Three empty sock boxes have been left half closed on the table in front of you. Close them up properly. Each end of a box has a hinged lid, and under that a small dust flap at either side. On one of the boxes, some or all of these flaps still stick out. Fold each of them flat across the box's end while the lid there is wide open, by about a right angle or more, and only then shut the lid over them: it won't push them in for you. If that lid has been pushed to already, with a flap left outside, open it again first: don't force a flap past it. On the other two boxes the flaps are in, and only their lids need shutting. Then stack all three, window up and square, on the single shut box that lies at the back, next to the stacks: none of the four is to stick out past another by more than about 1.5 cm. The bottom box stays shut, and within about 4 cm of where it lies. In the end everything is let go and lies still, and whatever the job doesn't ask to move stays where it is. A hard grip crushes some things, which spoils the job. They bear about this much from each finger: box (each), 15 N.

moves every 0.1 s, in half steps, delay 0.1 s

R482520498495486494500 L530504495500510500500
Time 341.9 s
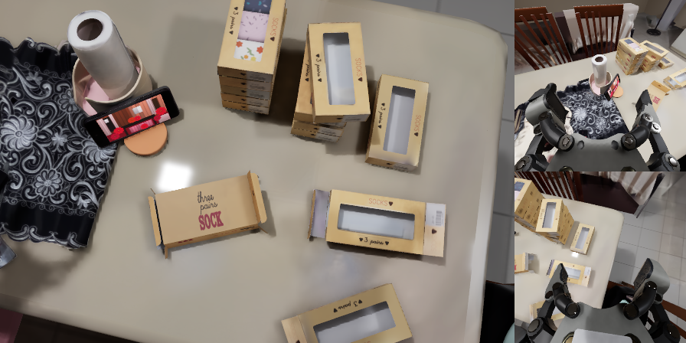C576 R603645287496557582600499505121e598657174 L405641307553527580583499445121e404663197

R463540494489472489500 L561506488500520500500
R473534495491480495500e533466472 L547506489500514500500e477484474
R476534496491480493500e543456471 L545506489500514500500e473482471
R469548491487472487500 L561512486498520502500
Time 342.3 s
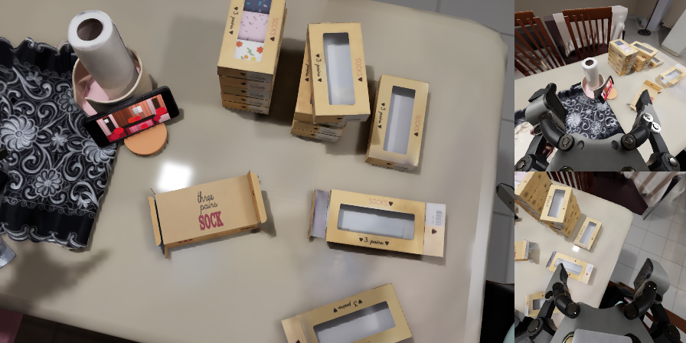C576 R595653286485563576597493525121e603653171 L416642304563526573576499435121e402661194

R477536492489480493500 L547506489500516502500
R475534494491480493500e527468493 L547504489500516500500
R463542494489470489500e534460499 L563506488500520500500
R477536492489480491500 L547504491500514500500e483488492
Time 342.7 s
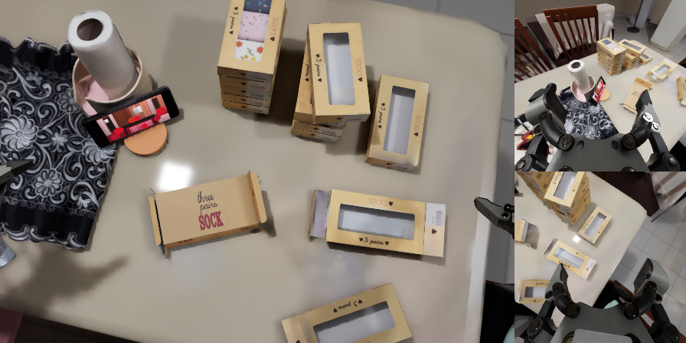C576 R589660285477568569591490540121e607648170 L426643302571526566568499427121e400660193

R478532496491480493500 L547504489500514500500e479488494
R465540495489470489500 L561510486498520502500
R476530496491480493500e519474510 L547506489500516502500
R476530496493480493500e520476514 L547504491502516500500
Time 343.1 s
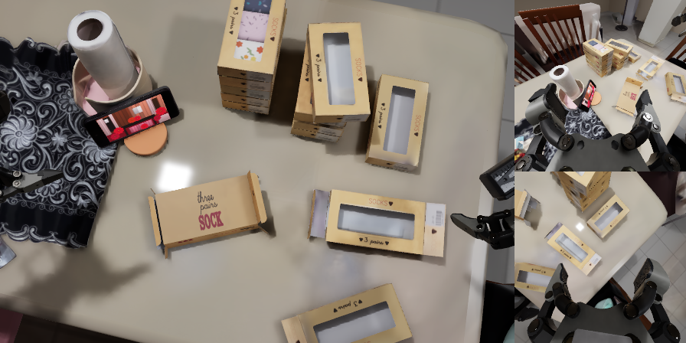C576 R584666284471574561583488554121e610645172 L435644300577527558560499420121e398659193

R467542493489472489500 L563504488502520500500
R476532496491480493500 L547502491500514500500e482490506
R478528500493480493500 L547502491500516500500e477488506
R467540495489472489500 L561510486500520502500
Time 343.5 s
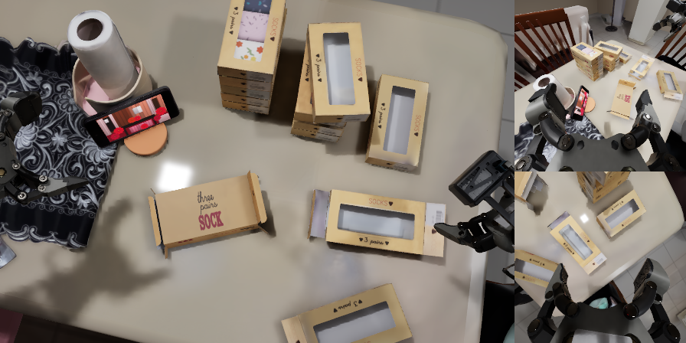C576 R577674282466581548570487571121e612642177 L447646298584526547549500413121e396658196

R474530497491480493500e509488525 L545506489500514500500
R472526501493480495500e509486527 L547500489500516500500
R469538495491472489500 L563502488502520500500e482492524
R476530496493480493500 L545502491502514500500e482490516
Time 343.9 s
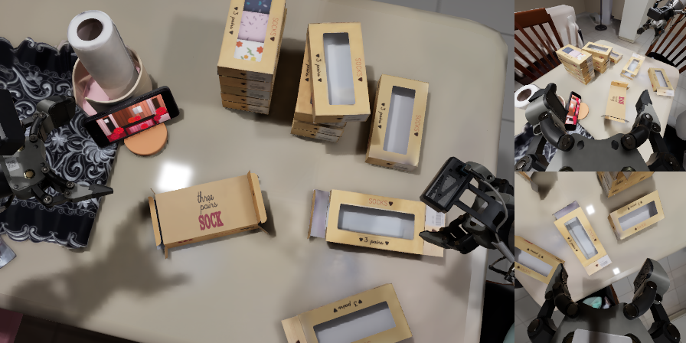C576 R572681281464585538557488581121e613641182 L457646296589526538540500408121e395658198

R472528499493480493500 L545506489500516500500
R465540495489472489500e500490544 L561508488500520500500
R470528499491480495500e510478535 L545504491500514500500
R480524500493482493500 L541502492500514500500e484490524
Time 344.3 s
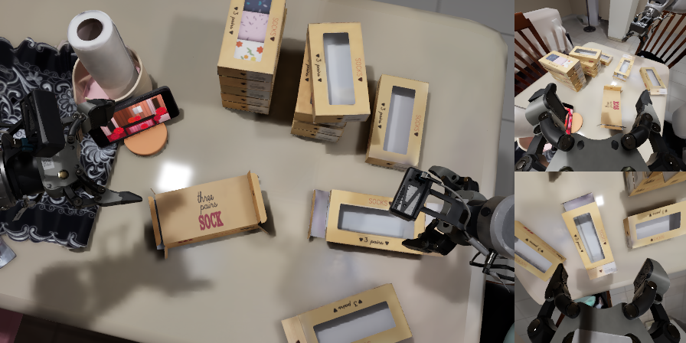C576 R565688280463589526542491590121e611642190 L467647293593526528529500404121e393656204

R480528498493478491500 L545504491500516502500e481488530
R472530497491478493500 L545506489500516502500
R482516500496488496500e506480523 L526502495502508500500
R484512502498490498500e512472521 L522500496502506500500
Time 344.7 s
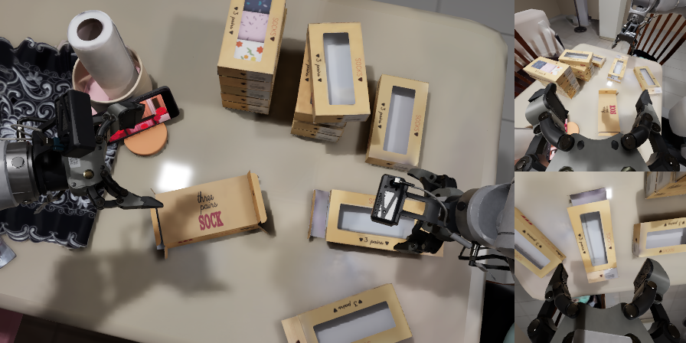C576 R560692279463591518531494595121e611641195 L474648292594527520521500402121e391655208

R496516498495490494500 L524500496500508498500e482486518
R492516499495490494500 L524500496500508500500e476480521
R488512499498492496500 L518506496500506502500
R490510499498492498500e508478517 L516502496
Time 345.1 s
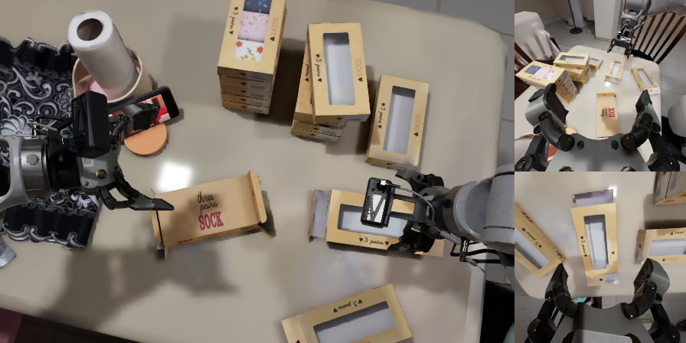C576 R558695279465593513523495597121e612638199 L478649291595526516516500401121e389653211

R494510499498494498500e512470517 L514500499500504500500e485486514
R504508502498496496500 L514498499e480482516
R500506502498494496500 L512502497500504502500
R494508499498494498500 L512502497500506500500
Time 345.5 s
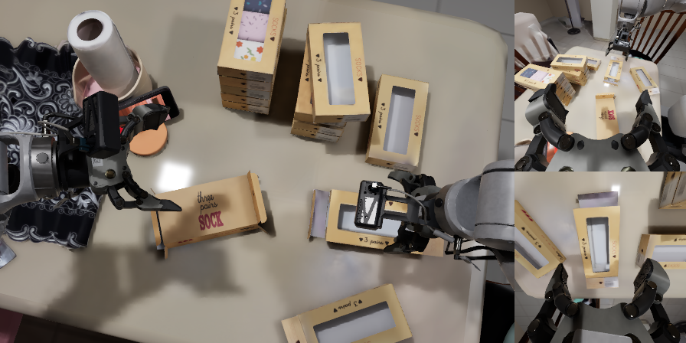C576 R558697279466594511520496598121e612635201 L481649290596526514514500401121e387652213

R492506499e505484512 L508500499
Re507482507 Le485486508
R508500501 Le484486504
R506500503
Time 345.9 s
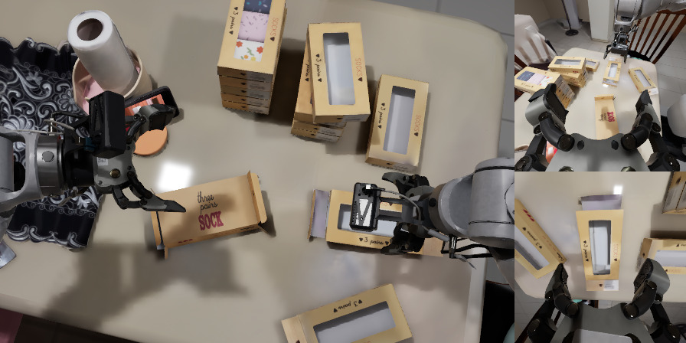C576 R557697279466594510518497598121e612634203 L482649290596526512512501401121e386651215

R502500502
hold
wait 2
R498524500500498500500
R496548500
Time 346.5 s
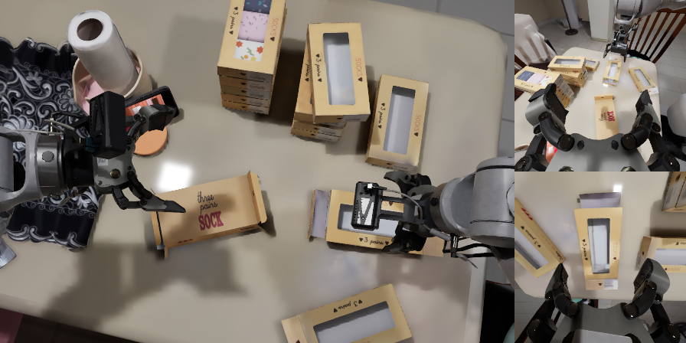C576 R557699280466594510518496598121e612635203 L482649290596526512512500401121e386650215

R493560495498496500500
R491556495
R491538495e497498508
R496530496e501490510
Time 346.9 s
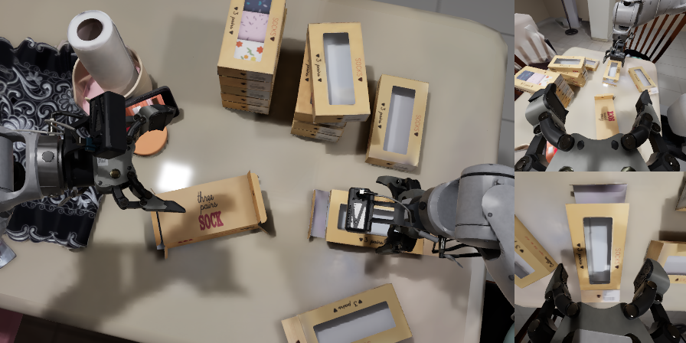C576 R555709279465593509516497599121e610638203 L482649290596526512512500401121e385650215

R504526502
R504526502
R498516498
R500516496
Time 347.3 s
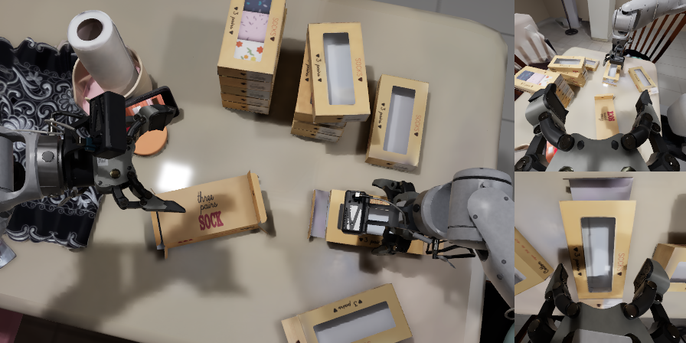C576 R556713279466594509516496599121e610637204 L482649290596526512512500401121e385650215

R500516498e505484512
R500516498e505480514
R506512501
R506510503
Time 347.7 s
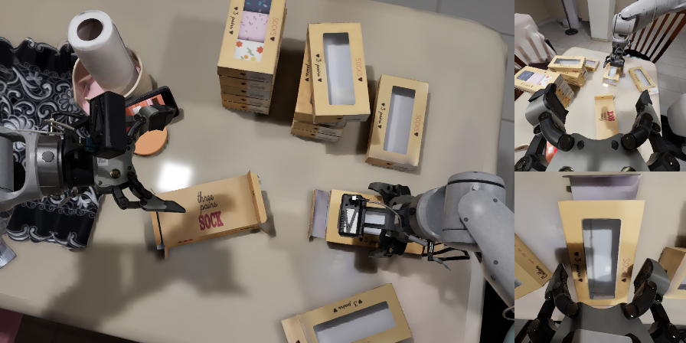C576 R556716279466594509516497599121e610636205 L482649290596526512512500401121e385650215

R502512500
R500512498
R498508498500498500495e503488510
R500502500500498500495e503486510
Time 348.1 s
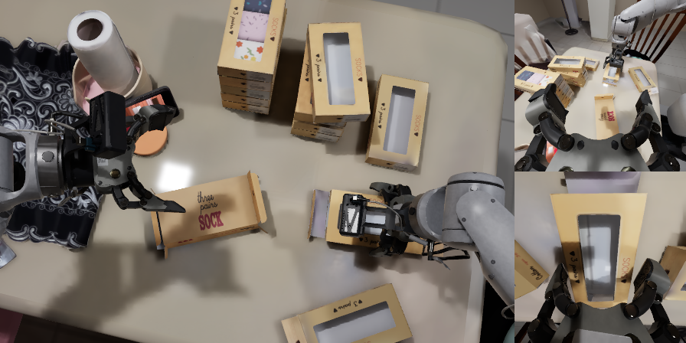C576 R555718279465593509516497599120e610636206 L482649290596526512512500401121e385650215

R504498502500500498492
R504500502500500498492
R500502498500500500492
R500500500500500500492
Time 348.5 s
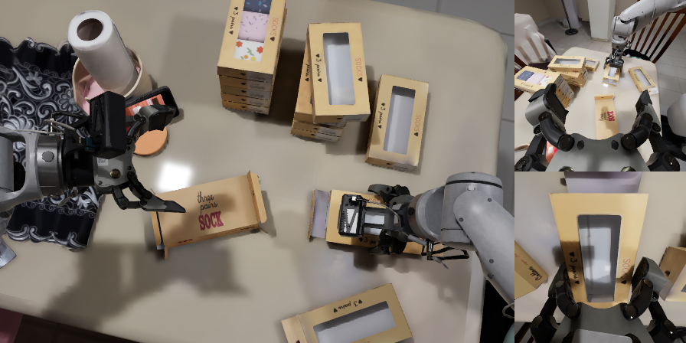C576 R556718279466594509516496599109e610635207 L482649290596526512512500401121e385650215

R500500500500500500492
R500500500500500500492
R500500500500500500492
R500500500500500500495
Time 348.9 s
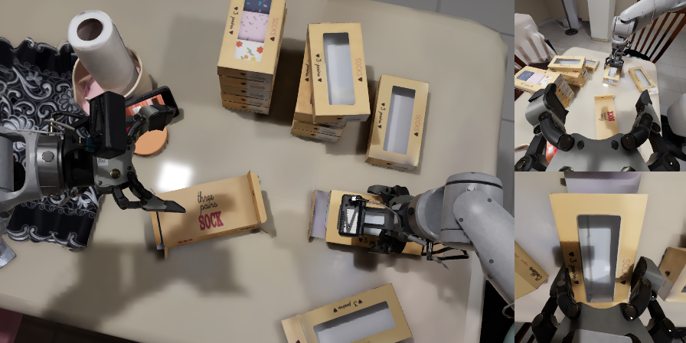C576 R556718279466594509516496599107e610635207 L482649290596526512512500401121e385650215

R500500500500500500506
hold
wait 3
R498470498 L521518508502498502500
R498440498 L542536518504498504500
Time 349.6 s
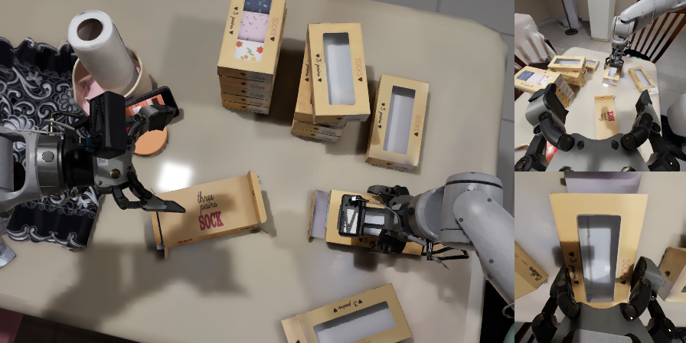C576 R556715278466594508516498599107e611633206 L484652291595528513513502401121e388652216

R496432504 L548532515
R493432507502498504500 L546528517504498500500e518510522
R486428503503498508500 L548532519506498501500e512504523
R486428503503498508500 L546538513
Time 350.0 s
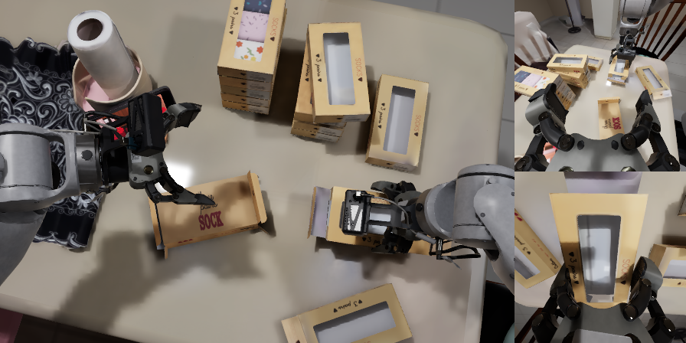C576 R554703278463593508515498599107e613629206 L492659295595529516515505401121e393655219

R482430502503498514500e516466494 L546532515502500502500
R474428501504496520500e515468490 L548530515504498502500e519506524
R478432498504494520500 L546528515e509498525
R484452502503496514500 L529524507502500502500
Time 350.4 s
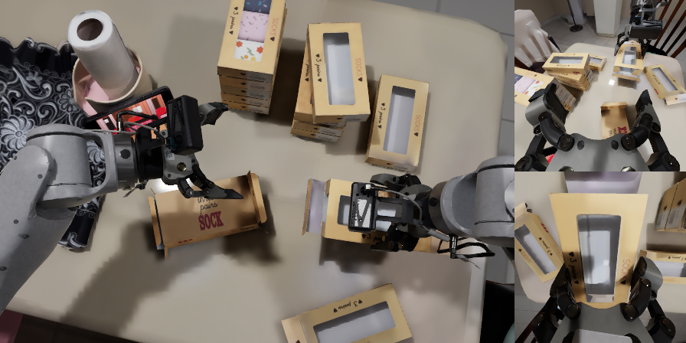C576 R549689278452587508513498599107e616624204 L501666298594529517516507402121e397657222

R486460501503498512500 L527514505
R482462500503498512500 L530506501e504496518
R484464500503498512500 L530506499e498492522
R488470499503498510500 L522508500
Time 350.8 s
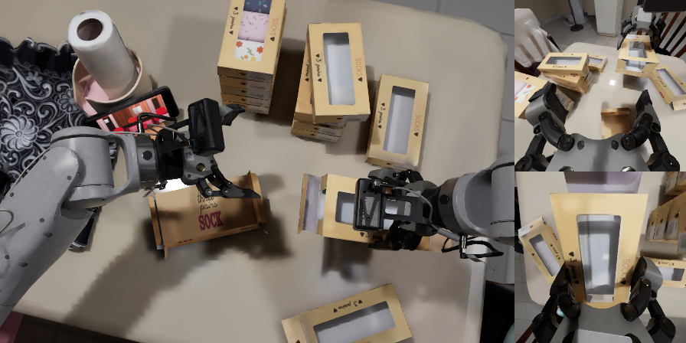C576 R546682278445583509513498599107e617622203 L506669299594530518517507402121e398657225

R490474499503498508500e506482499 L518506500
R490478499501498506500e504482502 L516500500
R496484500500498504500 L514500501e495492515
R496486500 L512500501e491490515
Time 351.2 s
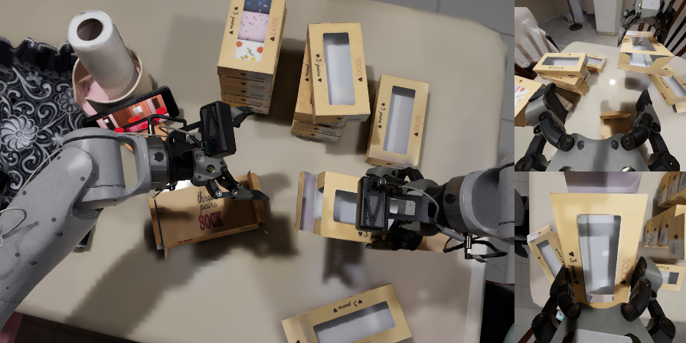C576 R544678277441580509512497599107e618620203 L509670299594530518517507402121e398657227

R496488500502498504500 L508502499
R494486501 L510500499502500502500
R494486501500500504500 L510500501
R496490498 L510498499
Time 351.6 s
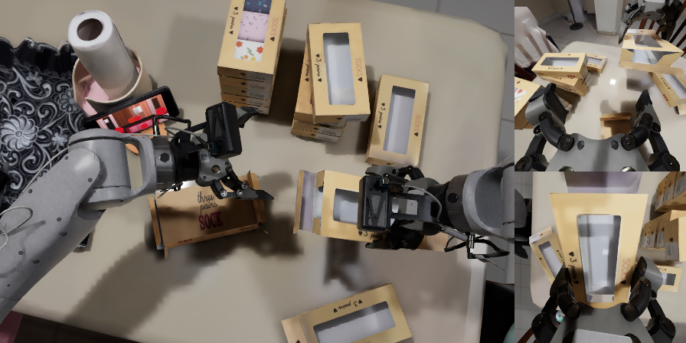C576 R543676277439579509511497599107e618619203 L510671299593531518517508402121e398656229

R500494500e502488502 L506496501e497494508
R498496502e502488502 L502496502e495492509
hold
hold
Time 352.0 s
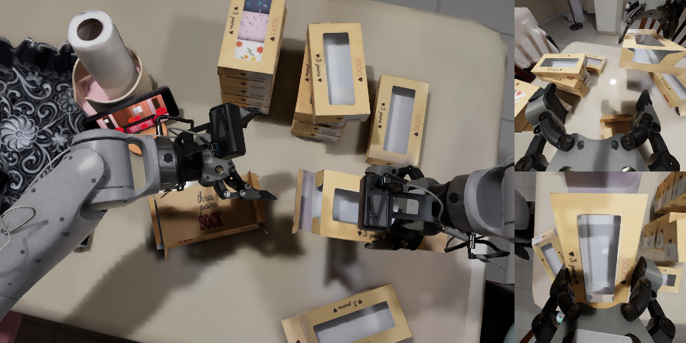C576 R543676277438578509512498599107e618618203 L511671299593531518517508402121e398655229

hold
hold
hold
hold
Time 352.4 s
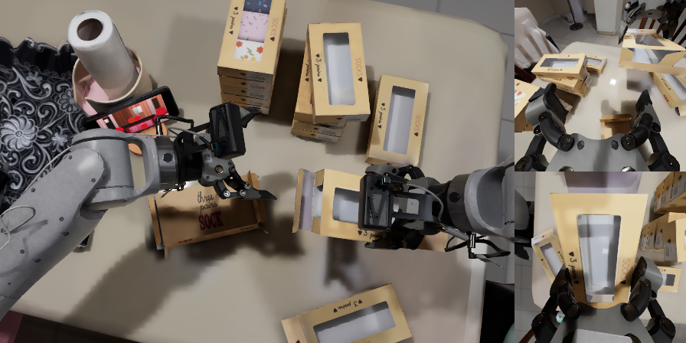C576 R543676278439578509512497599107e618618203 L511671299593530518517509402121e398655230

hold
L502502500500502500500
L504506500500504502500
L526514497
L548518495
L537502492
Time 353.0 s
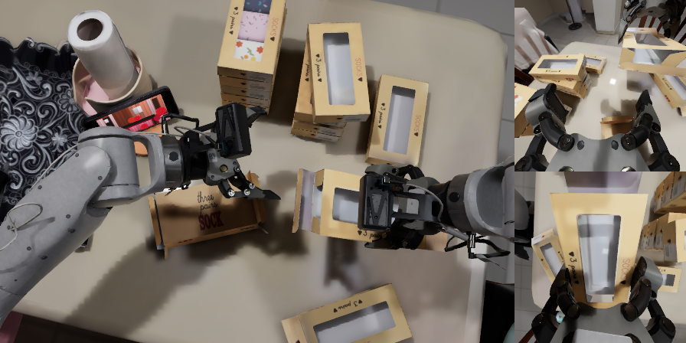C576 R543676278439578509511497599107e618618203 L516673299594531517515509402121e400656231

L516482496
L508472501
L506472501e495492515
L514476499e501494514
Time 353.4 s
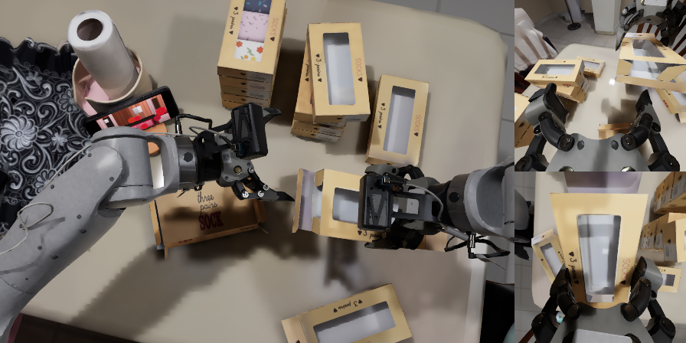C576 R543676278439578509511497599107e618618203 L518668298594531517515508401121e403657233

L520482498
L524488496
L522494496
L518500496
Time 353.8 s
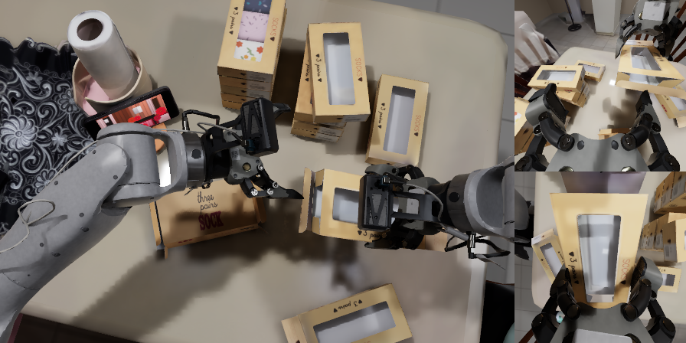C576 R543676278439578509511497599107e618618203 L522666298594531517515509401121e404656235

L514500499
L514500499
L510500499
L510504499
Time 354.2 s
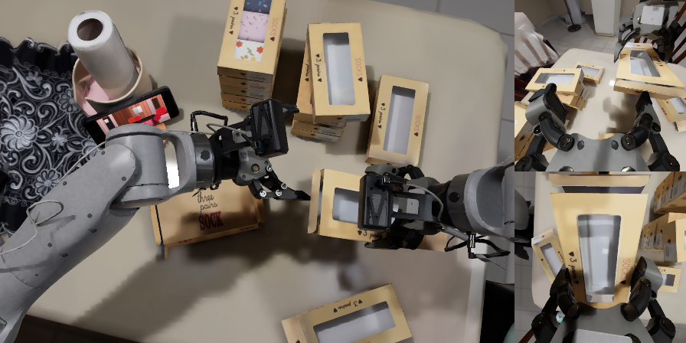C576 R543676278439578509511497599107e618618203 L525666297594531517515509401121e406657235

L510506501
L508504499
hold
hold
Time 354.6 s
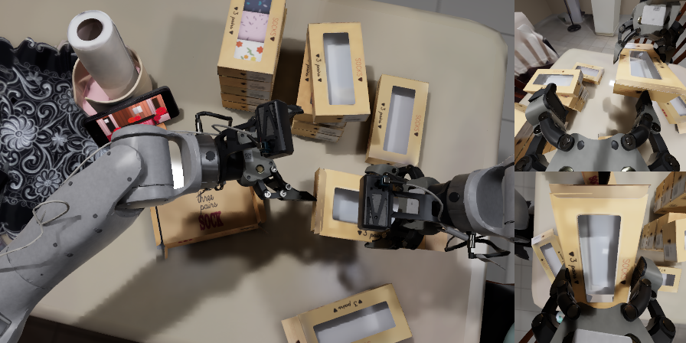C576 R543676278439578509511497599107e618618203 L526666297594531517515509401121e407657236

hold
hold
L502502500
L504502500
L504502500
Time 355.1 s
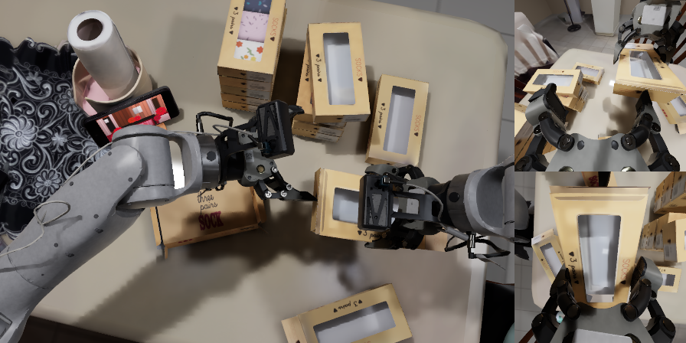C576 R543676278439578509511497599107e618618203 L526666297594531517515509401121e407658236

L504502500
L504502500
L504502500
L500500500
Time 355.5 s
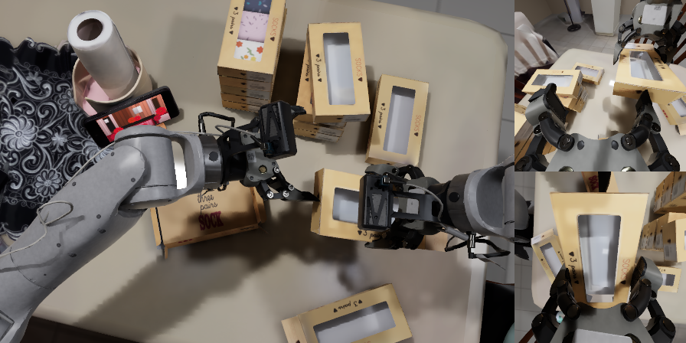C576 R543676278439578509512497599107e618618203 L527667297594531517515509401121e407657236

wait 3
R508502497 L480494502
R514504497 L460486504
R522506504500506498500 L446486507
R525504511498514496500 L446486505
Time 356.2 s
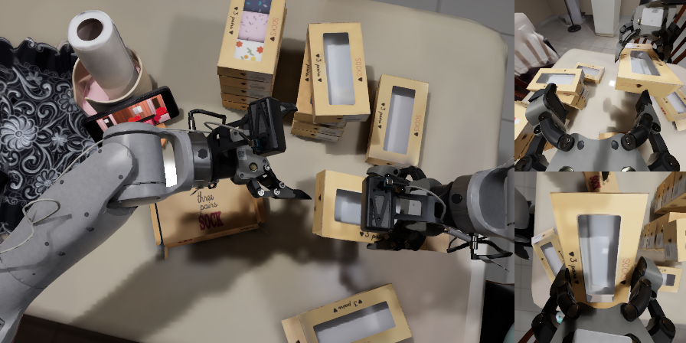C576 R545676277438578510512497599107e619618202 L521664298594531517515509401121e403656235

R526500521494528497500 L450486505
R525498528491536495500 L454486505
R525498528491536495500 L456488504
R521496526491536495500 L456486504
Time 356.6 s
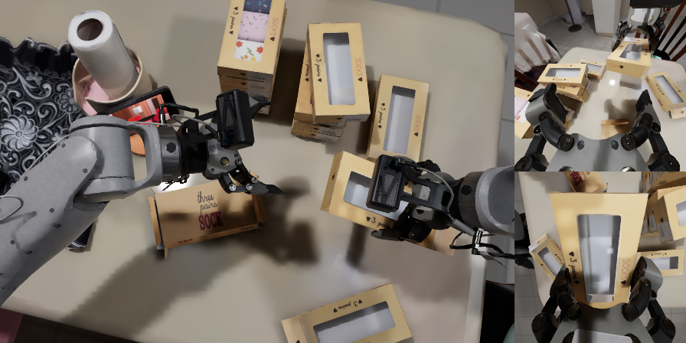C576 R550676284445581521539503592107e619616201 L511661299594531517515509401121e397653234

R523498528489536495500 L484488506500496498500
R521496526490534497500 L515492505500492496500
R521496528491536495500 L530494499497492494500
R523496530491536495500 L530494497497492494500
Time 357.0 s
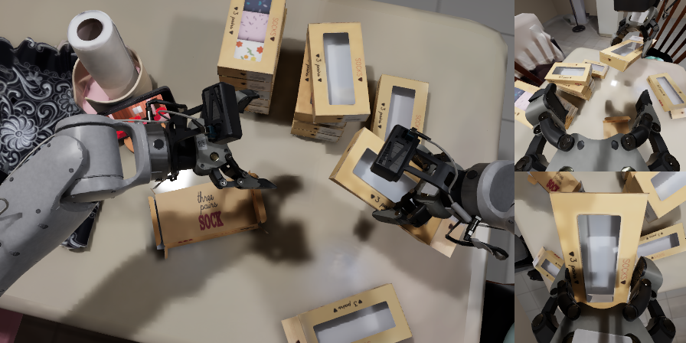C576 R554675289453584528560507580107e619616202 L512659300593529521520508402121e397653233

R519494528492536497500 L534494499499492494500
R521494530492536497500 L538496498499492492500
R521494530491536495500 L542496500497492492500
R521494530491536495500 L544496500497492492500
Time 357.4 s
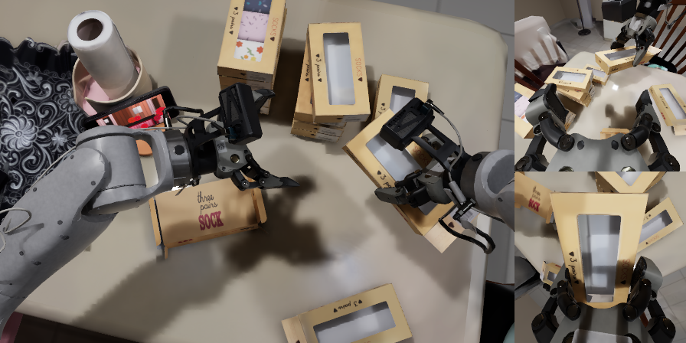C576 R559674296466588534581510557107e618615205 L520657301593524528528505404121e403657232

R519494530492536497500 L544494500497490494500
R521494530492536497500 L544492500497490494500
R521494530491536495500 L546492499499492492500e547522489
R519492530491536495500 L546492499499492492500e549522489
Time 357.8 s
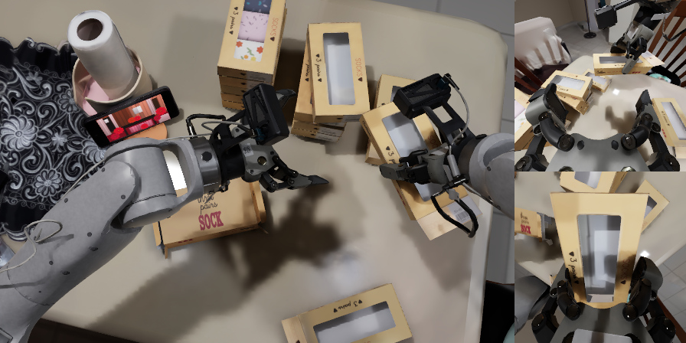C576 R563674301476590536593510536107e616615210 L528656302592521534534504406121e410661231

R519492530492536497500 L544496502497490492500
R519494530492536497500 L544496500497490492500
R519494530492536497500 L544496500497492492500
R519494530492536497500 L544494500497492494500
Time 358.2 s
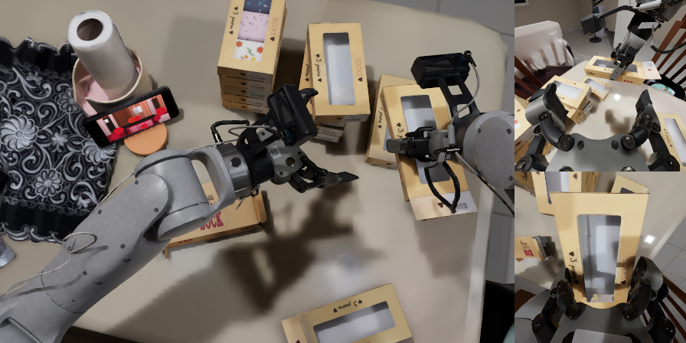C576 R567672307488593535599509508107e612614216 L537655302590517540541500409121e419664229

R521496530489536495500 L544494502497490494500
R521496530489536495500 L546492499499492492500
R519494530491536495500 L545494503499494494500
R519494530491536495500 L541496510499494494500
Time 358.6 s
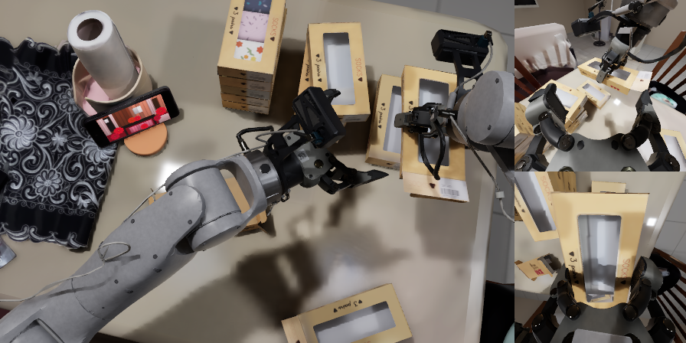C576 R571672313500596530598506481107e607613223 L545654303588514546547497412121e427666229

R510496519496520496500 L523496508
R510498517496518498500 L517500510500498498500
R516500516494524499500 L518500516
R514496519494524497500e477476527 L520498516500498498500
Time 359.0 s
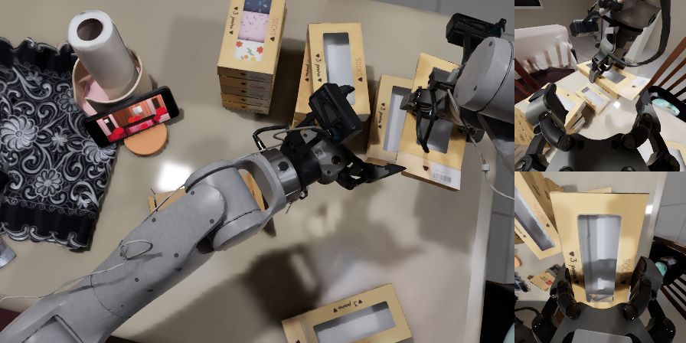C576 R574671317506597525593504464107e603611229 L550654306587512548549496413121e432666230

R507496511496512496500e486474518 L511500509
R509496511498510496500 L509500507
R511498509498512498500 L509500509
R507500509498512498500 L511498509
